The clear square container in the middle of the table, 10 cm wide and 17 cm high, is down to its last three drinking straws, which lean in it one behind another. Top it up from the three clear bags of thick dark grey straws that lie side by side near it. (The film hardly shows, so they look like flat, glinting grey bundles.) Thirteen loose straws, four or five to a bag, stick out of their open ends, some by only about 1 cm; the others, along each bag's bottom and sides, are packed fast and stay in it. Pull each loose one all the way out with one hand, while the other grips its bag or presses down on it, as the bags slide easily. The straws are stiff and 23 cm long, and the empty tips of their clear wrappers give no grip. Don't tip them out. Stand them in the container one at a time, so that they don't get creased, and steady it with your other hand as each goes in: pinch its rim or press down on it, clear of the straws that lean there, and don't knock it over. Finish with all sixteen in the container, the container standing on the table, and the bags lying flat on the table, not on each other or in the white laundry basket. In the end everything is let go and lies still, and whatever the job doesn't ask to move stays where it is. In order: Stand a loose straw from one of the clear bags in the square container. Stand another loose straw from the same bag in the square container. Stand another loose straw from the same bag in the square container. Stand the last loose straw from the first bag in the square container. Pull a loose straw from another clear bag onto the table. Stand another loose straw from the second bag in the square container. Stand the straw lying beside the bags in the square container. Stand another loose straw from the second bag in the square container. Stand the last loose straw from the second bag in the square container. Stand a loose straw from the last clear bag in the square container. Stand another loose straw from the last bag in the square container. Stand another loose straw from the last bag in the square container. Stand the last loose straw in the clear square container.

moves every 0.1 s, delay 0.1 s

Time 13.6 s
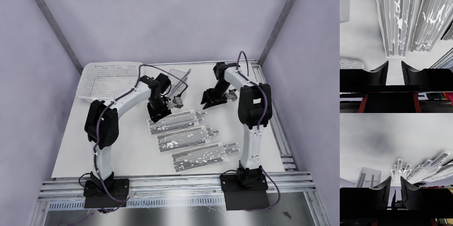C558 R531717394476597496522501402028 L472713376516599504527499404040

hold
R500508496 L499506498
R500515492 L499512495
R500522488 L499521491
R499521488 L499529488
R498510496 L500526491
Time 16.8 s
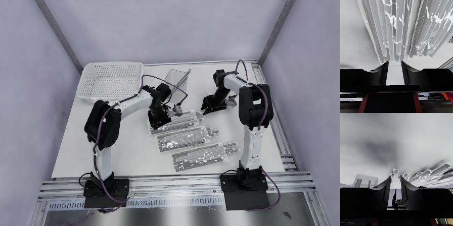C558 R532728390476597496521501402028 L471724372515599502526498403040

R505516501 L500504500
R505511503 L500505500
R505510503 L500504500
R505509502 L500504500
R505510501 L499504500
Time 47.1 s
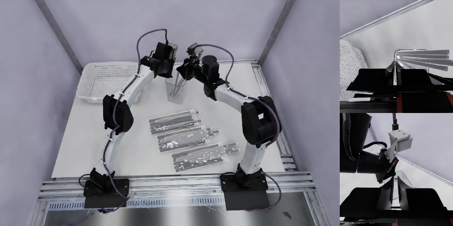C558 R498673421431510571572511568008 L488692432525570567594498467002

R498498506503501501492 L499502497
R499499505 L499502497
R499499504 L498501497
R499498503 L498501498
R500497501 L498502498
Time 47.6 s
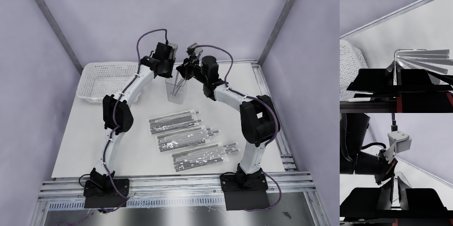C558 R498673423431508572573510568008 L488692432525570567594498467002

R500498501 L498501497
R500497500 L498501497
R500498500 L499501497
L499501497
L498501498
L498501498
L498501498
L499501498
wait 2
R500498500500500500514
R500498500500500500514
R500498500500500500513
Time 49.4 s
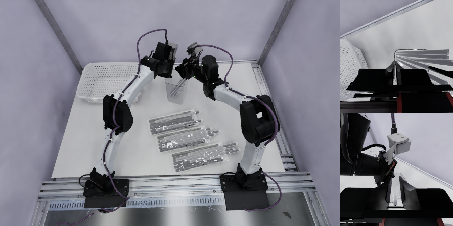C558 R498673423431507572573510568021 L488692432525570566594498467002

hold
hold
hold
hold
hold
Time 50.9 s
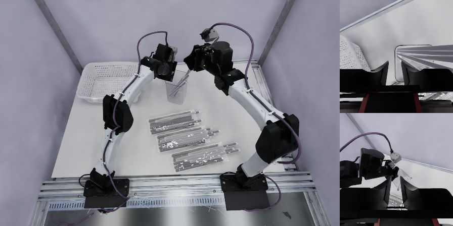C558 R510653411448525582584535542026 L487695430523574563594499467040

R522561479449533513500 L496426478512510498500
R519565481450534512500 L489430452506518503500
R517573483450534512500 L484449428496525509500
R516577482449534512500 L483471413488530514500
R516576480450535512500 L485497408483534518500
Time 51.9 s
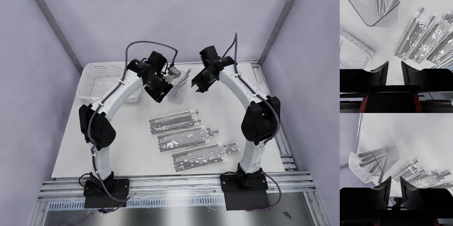C558 R519693401483590540560542432026 L475692384523594524559506420040

R514579472454533512500 L498567468489530510500
R514583470455532512500 L503563480493527506500
R511572471463526509500 L509548492497521502500
R508558472470520507500 L511539497498517500500
R504533479480513505500 L511524500499511499500
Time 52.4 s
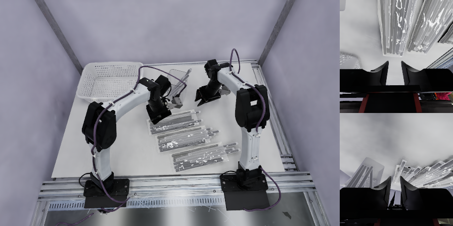C558 R524719396479598504530510405026 L471715373513599505534500406040

R502517484487509504500 L511513500499507497500
R502511486490507502500 L510506500499504497500
R504511486491506501500 L509505498499503497500
R505512486491505501500 L508505497498503498500
R505512486491504501500 L508505497498502498500
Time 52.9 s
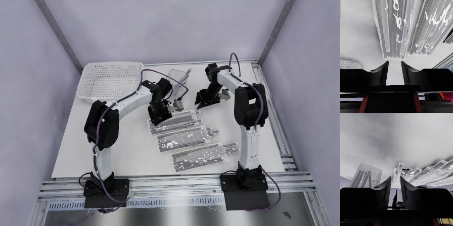C558 R523721395476597501526507404026 L472717374514599506530501404040

R505510487492504500500 L507505496498502499500
R503507491494503500500 L505504497
R501505492495501499500 L503501499
R500504494497500500500
R500502497
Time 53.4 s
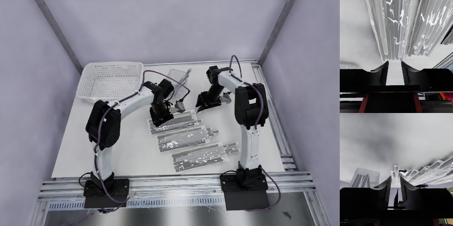C558 R524723393476597496522501402026 L474718373515599503528499404040

R500500498
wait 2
R500503502 L500502502501500499500
R500507504502499500500 L501505503
R500512504 L501508503
R500516504 L499512501
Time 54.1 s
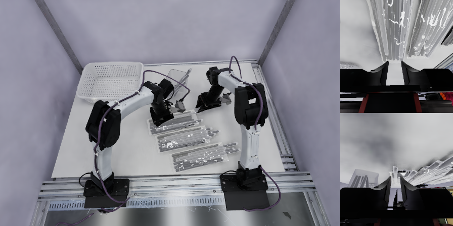C558 R524724392476597495522500402026 L475719374516599505527500404040

R500518505 L498515500
R500517506 L497516499
R500516505 L497515499
R500515504502500500500 L496513498499499501500
R500510504 L496509498
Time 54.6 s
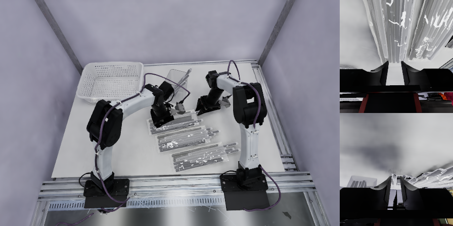C558 R525731391476597493522499402026 L475723373516599504527500404040

R500506505 L497506499
R500503505 L497505499
R500501505 L497505499
R500501504 L497505499
R500501504 L497505499
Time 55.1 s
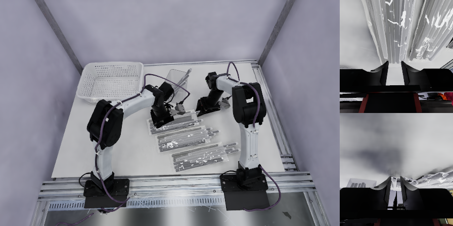C558 R525732391476597494522499402026 L475723374516599504527500404040

R500501504 L497505499
R501500503 L497504499
R501500502 L497504499
L498504498
L498504498
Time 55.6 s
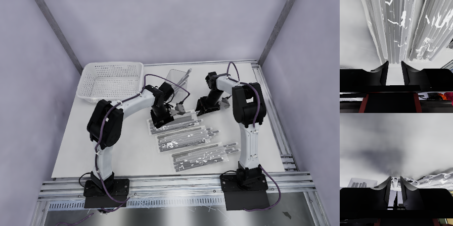C558 R525732392476597495522501402026 L475724374516599504527500404040

L498503498
L497503499
L498503498
L498503498
L498503498
L497503498
L498503499
R500500500500499500474 L498503498
R500500500500499500474 L498504498
R500500500500499500484 L498503498
R500500500500500500493 L497504498
R500500500500500500493 L497503498
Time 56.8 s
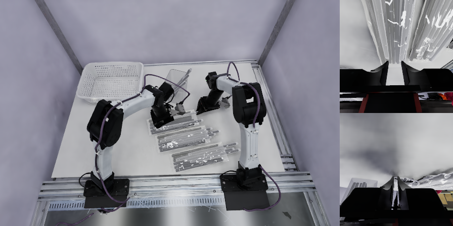C558 R525732392476597495522501402008 L475724374516599504527500404040

R500500500500500500493 L497503498
L498503498
L498503498
R506495502 L498503498
R513489503 L498503498
R535487508501499498492 L498503498
R554485514502499497492 L497503499
R570481518504498494492 L497503499
R578480519506497492493 L497503498
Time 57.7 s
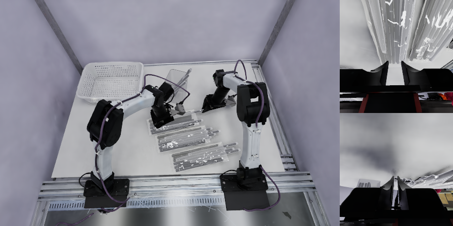C558 R542728397478598497519501402008 L475724374516599504527500404040

R576471517513495488493 L498503498
R571462515520493485493 L498503498
R558443514529491481493 L498503498
R550422516537488476492 L498503498
R533407512539486477492 L498503498
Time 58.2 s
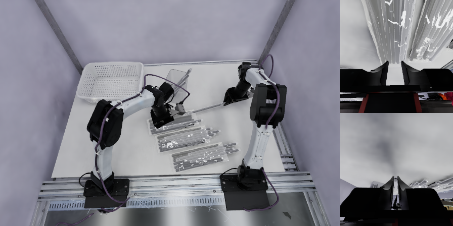C558 R565718400492599515524516404009 L475724374516599504527500404040

R521402509538484480492 L498503498
R511406501532484485492 L498501499
R505411495527484488492 L499499501
R502412492524484490492 L499491501500497499500
R500407491524483491492 L500483501502495498500
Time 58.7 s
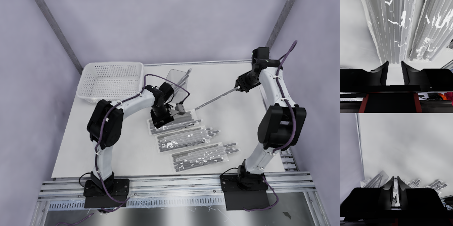C558 R569685400502587550544544422009 L475724374516599504527500404040

R497400489525482492492 L500459501505489493500
R494397486526482492492 L501435501509482489500
R489398484528479492492 L501405502514475484500
R485401484530477491492 L500383503518470480500
R479408487533474490492 L500376510520466478500
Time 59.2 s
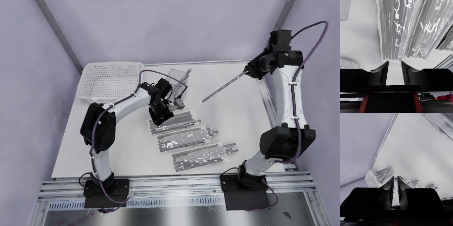C558 R569652397497569573562558447008 L476707374525596516543504410040

R474412491537472489492 L500379516520463477500
R468422496540470488492 L500399533519462477500
R466425503544469487492 L501416547518461477500
R463430507547468487492 L504440571519461477500
R461434509548468487492 L510454590522462477500
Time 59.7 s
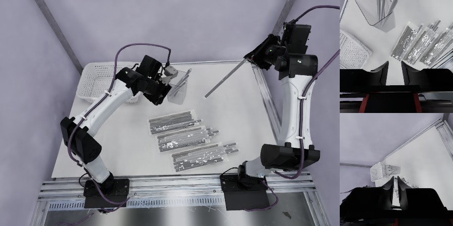C558 R562631394478541589578562491008 L478672385536580549576506435040

R458435510549467487492 L517476604520467479500
R457432508550467486492 L520488608518471481500
R457430503551468486492 L522496598514478486500
R457430499550469487492 L521499586511484490500
R463439495543474489492 L516493562509490493500
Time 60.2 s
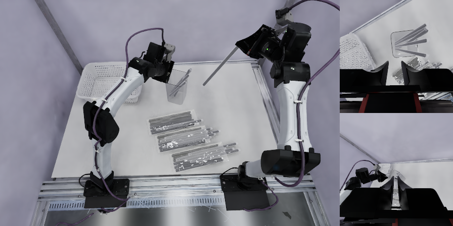C558 R550617400449502586577544545008 L487681424529568567592499461040

R470449493536479490492 L509489543507493495500
R478464493526486493492 L499483521505495497500
R484477494517490495492 L494476511505495497500
R488484494512493497492 L492475505505495497500
R490487494510495497492 L492475504505496497500
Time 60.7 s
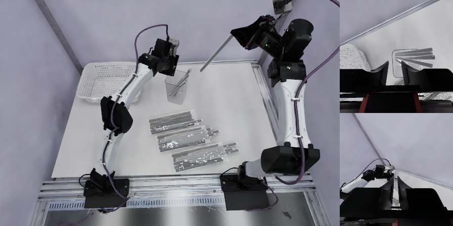C558 R546609400439489578573530562008 L490684431529567568593498463040

R491488495509496498492 L493475504505496498500
R492489495508497498492 L493475504505496498500
R493490495507497498492 L493480504504496498500
R496492495505498498492 L494488504503497499500
R498494496503499499492 L496504501499498500500
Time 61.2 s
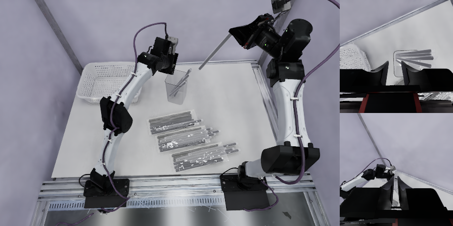C558 R544607399436485575571525566008 L489681432528565570594498465040

R499496497 L497514500497499501500
R500497498 L499524499495499502500
R500498498 L499534499494499503500
R500498498 L499535499493500503500
R500498498 L500535500494500503500
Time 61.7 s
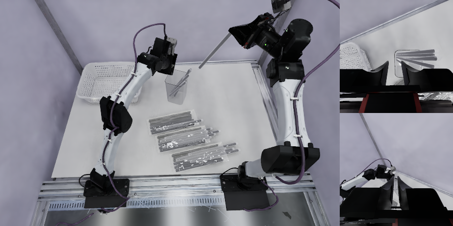C558 R544606399435485575571524566008 L488685431526568568594498466040

R500498498 L501525502496500502500
R500498498 L501521501497500501500
R500498498 L501517502
R500499498 L501516502
L502514502
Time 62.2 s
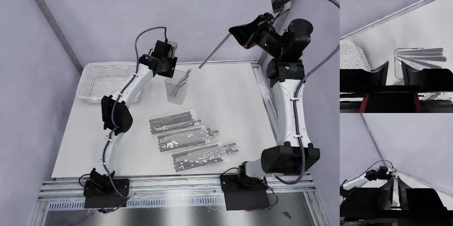C558 R544606399435484575571524566008 L487688431525570567594498467040

L502514502
L502513501
L502511501
L502506501
hold
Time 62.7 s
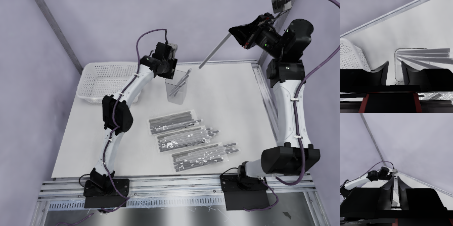C558 R544606399435485575571524566008 L488692431524571566594498467040

L501497500
L501497500
L500497499
L500498499
L500498499
L500498499
L500497499
L500497499
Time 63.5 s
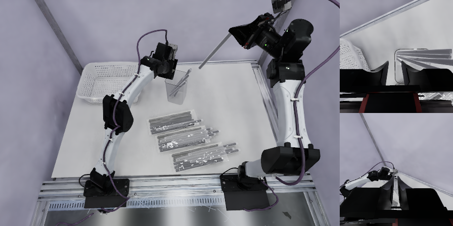C558 R544606399435485575571524566008 L488692432524571566594498467040

L500497499
R493500506 L500497499500500500460
R485501511 L500497499500500500460
R466502525501500499492 L500497499500500500474
R453505541501501498493 L500497499
R444513555500503497493 L500497499
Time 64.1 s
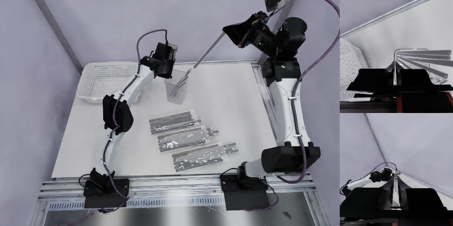C558 R533604401431483571567523571008 L488692432525571566594498467002

R443519561499506496493 L500497500
R454538553498507494492 L500500500
R464551543499508493493 L500502501
R478565529500507492492 L501502501
R484573523501506491492 L500502501
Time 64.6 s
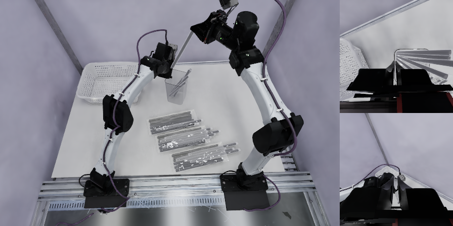C558 R510616415429489569566522572009 L488692432525571566594498467002

R487586524500506489492 L501502501
R486585520500505490493 L501502501
R483574517504503492493 L501502501
R480572515505501492493 L501502501
R481571515504501492493 L501502500
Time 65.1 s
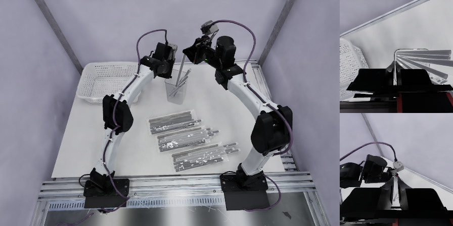C558 R504650419430502572571518568008 L488692432525571566594498467002

R482572515504502492493 L501502500
R487559513503502494493 L501502500
R490544510504502496493 L501502501
R496521508505502498493 L501502501
R500506506506502499493 L501502501
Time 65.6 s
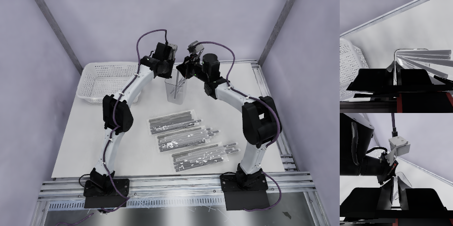C558 R498672422431509571572513568008 L488692432525571566594498467002

R501502504506501500493
R501504503504501499493
R501506503
R501508502
R500508502
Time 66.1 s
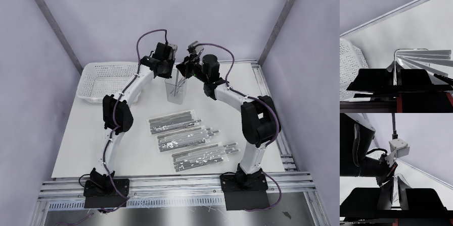C558 R498670423431506572572510568008 L488692432525571566594498467002

R500508502
R499506501
R499503500
hold
hold
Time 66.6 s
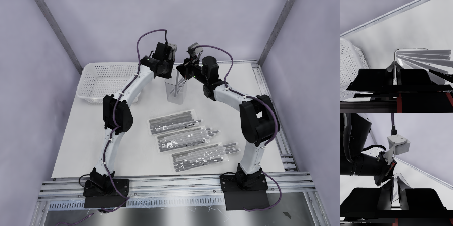C558 R498673423431506572573510568008 L488692432525571566594498467002

hold
hold
hold
hold
R500499500500500501514
R500499500500500501514
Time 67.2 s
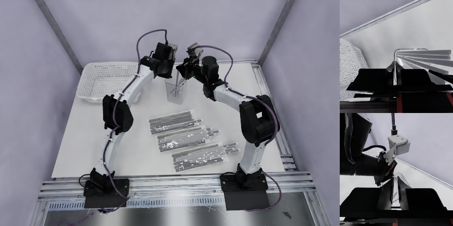C558 R498673423431506572573510568009 L488692432525571566594498467002

R500499500500500500513
hold
hold
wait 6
R504492496500500500506 L500501500500500500538
R507484493500500500506 L500501500500500500538
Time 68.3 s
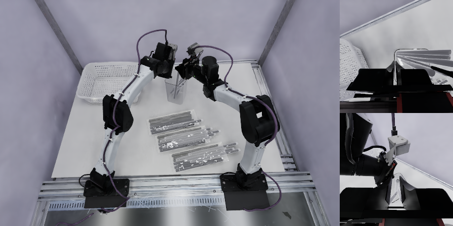C558 R498673423432506573573510568024 L488693432525571566594498467023

R516462482498501501500 L499501499500500500532
R524438472 L499498497
R530438461488509505500 L498495498
R534450457478518509500 L499491498
R534479460466525512500 L499482499503500499500
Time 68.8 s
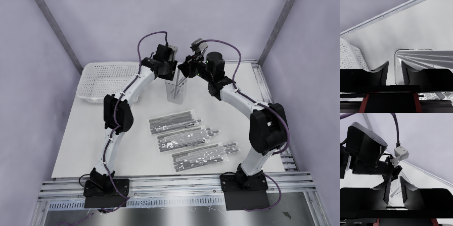C558 R505656412437511577577519561026 L487695432524572565594498467040

R532507462458530512500 L500474499505500498500
R528530466452531512500 L499451497509501497500
R526540467451532512500 L499429495514502495500
R526545469452533513500 L492426469509510499500
R525547471454535513500 L486430443502518505500
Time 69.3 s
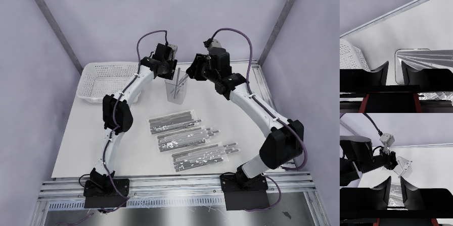C558 R513663401458543580586547519026 L487689431525569568594499466040

R522551474454535513500 L481451420493526512500
R518556476454535512500 L481474407485530517500
R516560477454534512500 L480505401479533522500
R517561476454534512500 L479525398475535525500
R518557475455535512500 L478544405474536525500
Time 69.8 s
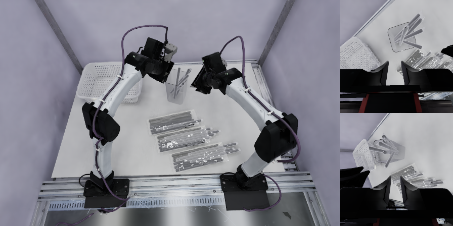C558 R517683393477577559576552461026 L481677404532580550578508438040

R518554477456535513500 L477551413476536524500
R517557475456535513500 L481562430479534521500
R515561472455534514500 L485569445483533518500
R514568470456533513500 L491568460486529514500
R514576465457531513500 L495565472490527510500
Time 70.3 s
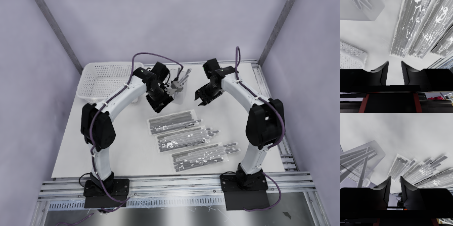C558 R523705388483596523545529416026 L474704378519597513546503411040

R511564468465525510500 L501548484494521505500
R507547475474519508500 L503540490495516504500
R501521488486512506500 L504525493496510502500
R499507494492508505500 L504513494496506501500
R500502494494506503500 L503506492496504501500
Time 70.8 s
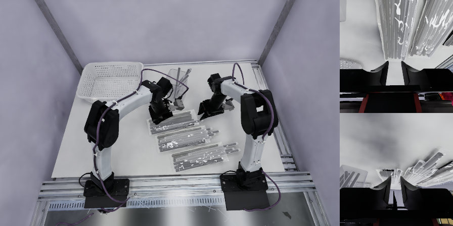C558 R526722381478598500526506404026 L474717376516598507530502405040

R502503492494505502500 L501505491496503501500
R503503491493504501500 L501505490496502501500
R504503491493504501500 L501505490495502501500
R504502491494503501500 L500505490495502501500
R503503492494502500500 L499504491496501502500
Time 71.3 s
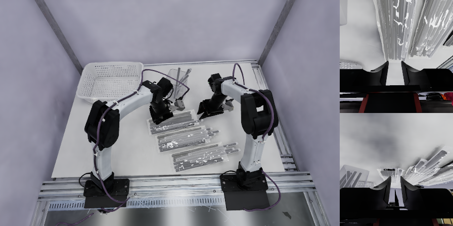C558 R526722381476597499523505403026 L475718375517598506528501404040

R502503493496501500500 L498502493497500502500
R501502495 L497500495
R500500498 L497499497
L498499499
hold
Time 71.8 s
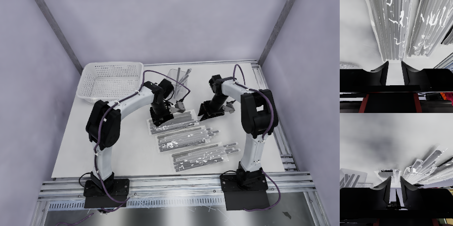C558 R526723379476597495522501402026 L474718373515599503527499404040

hold
hold
hold
L500499502
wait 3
L500499502
R499502499501501500500 L501503503501500499500
R498505499502502500500 L503507505502500498500
R498510499 L503512505
R498512502503501500500 L502517504
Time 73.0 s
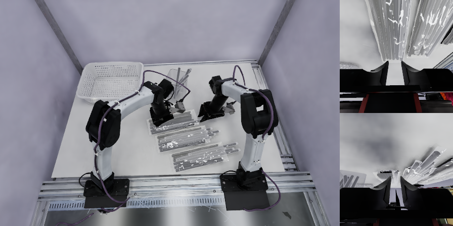C558 R527726377476597494520499402026 L475719374516599504527500404040

R498511504503500500500 L499520501500500500500
R498512502 L498520499
R498510502 L499515499
R498508501 L499510500
R498505503 L500506502
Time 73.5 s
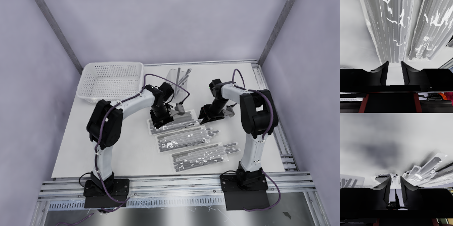C558 R527728377476597495520500402026 L474723373515599503527499404040

R498504503 L500505502
R498504502 L500505501
R498504501 L500505501
R498504501 L500505501
R499504501 L500504501
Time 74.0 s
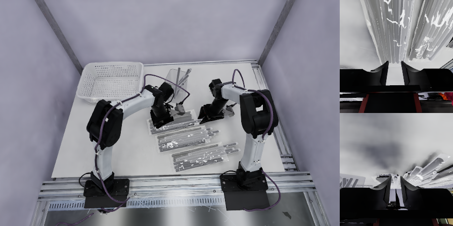C558 R527729378476597497520502402026 L474724373516599504527499404040

R500503501 L500504501
L500504500
L500503500
L500503500
L500503500
L500503500
L500503500
L500503500
L500503500
